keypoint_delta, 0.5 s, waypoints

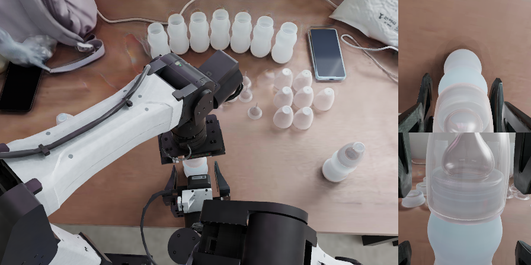R -35 655 216, -8 8 99, 100 -3 8, 84. L -36 593 230, 1 100 1, 99 -1 16, 66. Camera 704, -4 91 42, 100 4 0

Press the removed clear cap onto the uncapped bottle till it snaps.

R529488447477503483465504507 L504425505502501498493498495
